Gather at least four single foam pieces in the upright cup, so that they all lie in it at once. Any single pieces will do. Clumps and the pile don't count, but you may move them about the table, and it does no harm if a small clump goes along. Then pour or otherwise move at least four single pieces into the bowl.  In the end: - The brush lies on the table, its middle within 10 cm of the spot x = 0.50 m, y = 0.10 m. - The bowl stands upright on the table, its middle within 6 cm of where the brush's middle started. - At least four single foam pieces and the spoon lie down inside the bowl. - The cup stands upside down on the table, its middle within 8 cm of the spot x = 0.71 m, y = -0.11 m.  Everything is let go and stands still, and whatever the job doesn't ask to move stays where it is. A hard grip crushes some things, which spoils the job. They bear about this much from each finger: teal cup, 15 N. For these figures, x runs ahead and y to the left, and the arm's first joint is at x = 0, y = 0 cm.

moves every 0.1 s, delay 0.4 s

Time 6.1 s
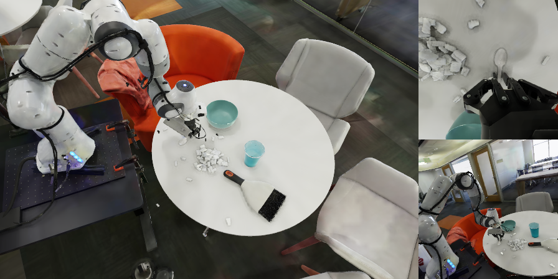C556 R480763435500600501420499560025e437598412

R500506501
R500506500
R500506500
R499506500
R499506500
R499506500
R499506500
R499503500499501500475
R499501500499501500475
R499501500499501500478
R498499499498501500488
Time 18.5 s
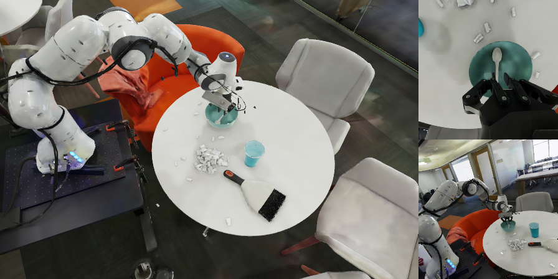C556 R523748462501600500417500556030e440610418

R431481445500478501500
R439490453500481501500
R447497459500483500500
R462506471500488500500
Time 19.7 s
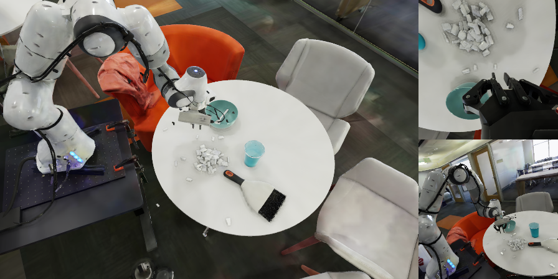C556 R491745434499600501402499518030e432587402

R501499494
R501499494
R501499494
R501499494
R500499495
R500499496
R499499498
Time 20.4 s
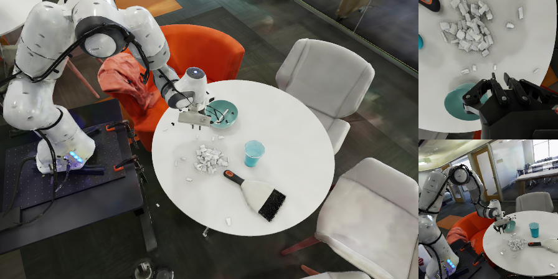C556 R491746434499600501401499517030e433588402

hold
R498499500
R498499500
R498499500
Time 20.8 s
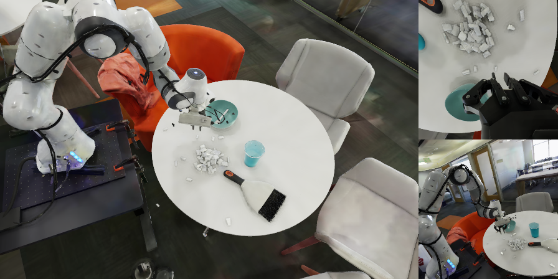C556 R491746433500600500401499516030e433588402

R498499500
R498499500
R498499500
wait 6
R500504500500500500505
R500510501500500500505
R501523501
R502533502
R503535502
R505536503
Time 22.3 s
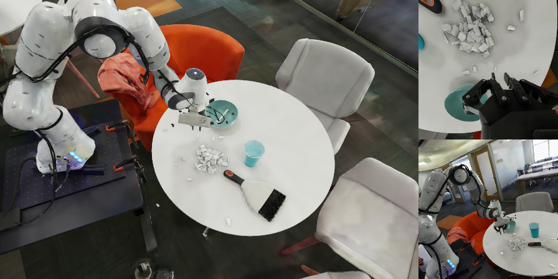C556 R491746433500600501401499516033e433588402

R508533504
R509530504
R509527504
R509524503
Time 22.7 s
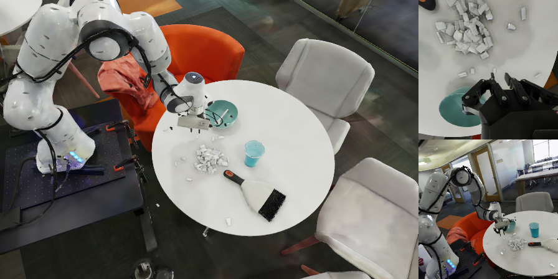C556 R489751433499600501401499515035e435591403

R508520503
R508517503
R508515503
R507514503
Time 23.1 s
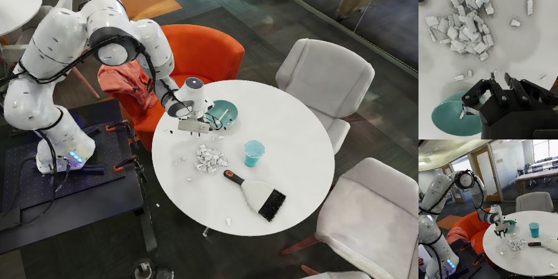C556 R489757433499600501401499515035e438596404

R507515503
R507515502
R507515502
R506515502
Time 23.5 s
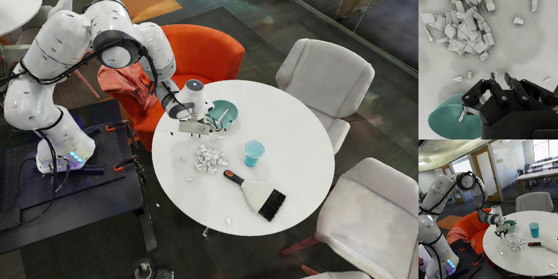C556 R490760433499600501401499515035e439598405

R506515502
R506514503
R506512503
R507511503
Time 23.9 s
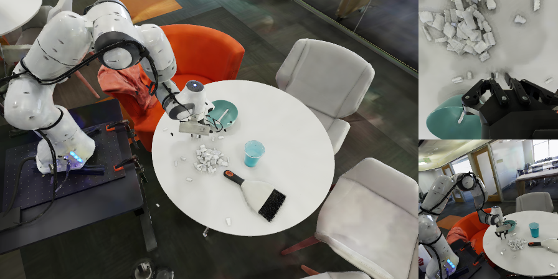C556 R490761433499600501401499515035e439599405

R507510502
R506510502
R506510502
R505510502
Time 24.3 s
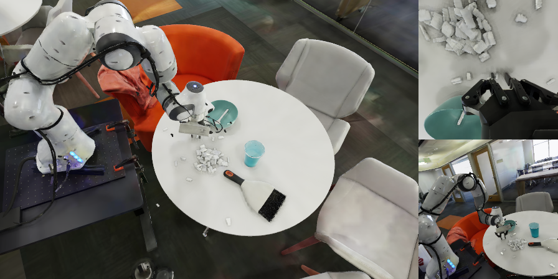C556 R490762433499600501401499515035e440600405

R505510502
R506510502
R506510502
R506510502
R505510502
R505510502
R505509502
R504508502
R504506502
R504506502
R503506501
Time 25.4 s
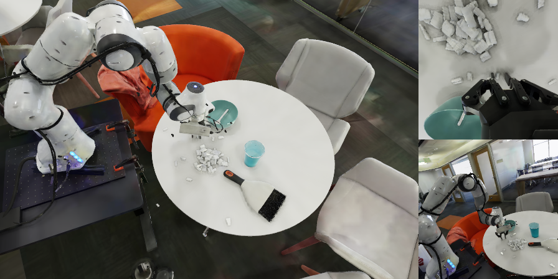C556 R490763433499600501401499515035e440601406

R503506501
R503506501
R503506502
R503506502
R503505501
R502504501
R502504501
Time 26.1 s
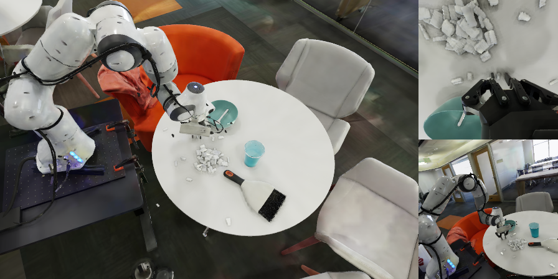C556 R491763433499600501401499515035e440601406

R502504501
R502501501499502500465
R502499501499502500465
R502499501499501500469
R499497500499501500478
